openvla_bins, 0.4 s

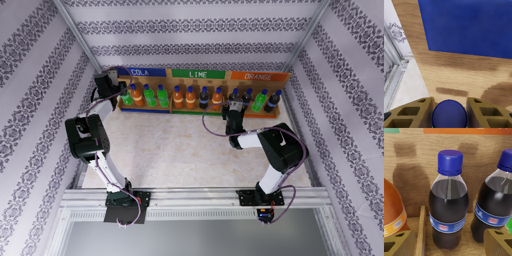R 218 -118 894, 19 -75 63, 98 13 -14, 60. L -391 -239 917, -6 -56 83, 100 -7 3, 28. Camera 848, -1 -49 -87

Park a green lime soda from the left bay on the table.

128 128 128 128 129 129 157 129 151 88 132 128 130 0
